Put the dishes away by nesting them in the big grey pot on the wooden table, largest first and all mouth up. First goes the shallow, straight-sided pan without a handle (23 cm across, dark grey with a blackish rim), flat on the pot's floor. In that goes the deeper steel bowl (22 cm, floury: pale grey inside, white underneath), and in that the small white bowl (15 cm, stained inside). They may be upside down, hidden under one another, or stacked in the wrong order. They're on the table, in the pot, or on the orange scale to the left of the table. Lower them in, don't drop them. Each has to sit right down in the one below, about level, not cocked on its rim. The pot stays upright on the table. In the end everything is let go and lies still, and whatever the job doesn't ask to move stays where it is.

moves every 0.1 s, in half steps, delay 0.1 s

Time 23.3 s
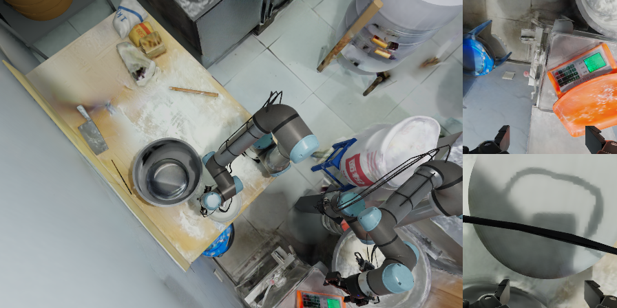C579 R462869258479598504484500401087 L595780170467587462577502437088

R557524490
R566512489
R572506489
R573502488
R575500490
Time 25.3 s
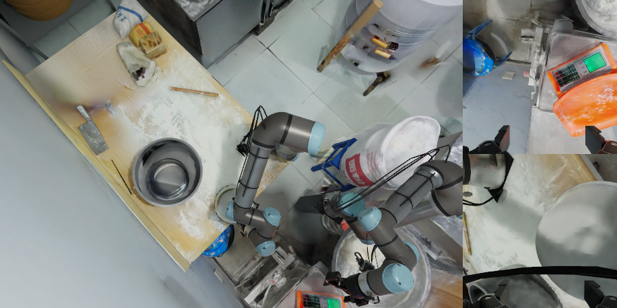C579 R503849252455566560502568426087 L595780170467587462577502437088

R615504400593464526500
R606520407588466525500
R596534415583468521500
R578558430573472521500
R561578445565476517500
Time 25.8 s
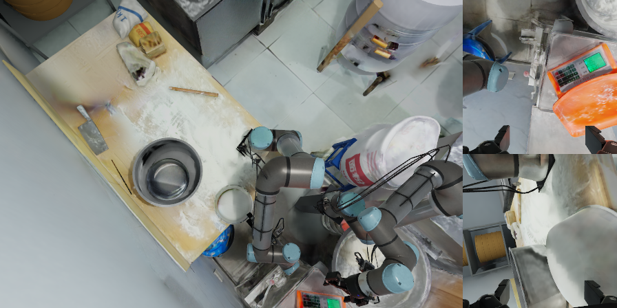C579 R519850238436527572502594466087 L595780170467587462577502437088

R542600462555480514500
R527618475547482513500
R514628485540484510500
R507634492537486510500
R502614496530490507500
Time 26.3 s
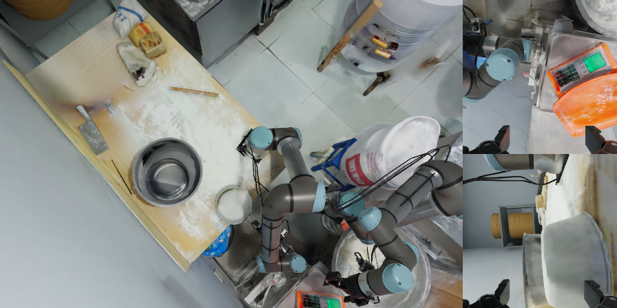C579 R525865232427502569497600494087 L595780170467587462577502437088

R502594499524492505500
R500562500515494504500
R500538500510496503500
R500520500
R500510500
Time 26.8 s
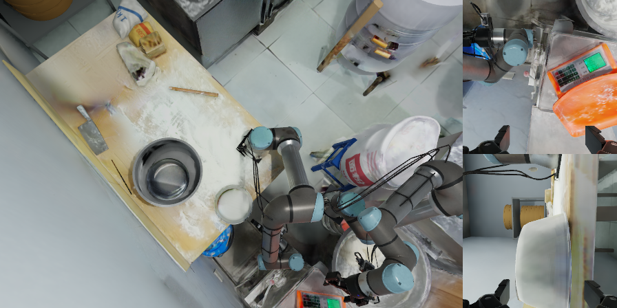C579 R525878232425492565494600505087 L595780170467587462577502437088

R499504498
hold
hold
hold
hold
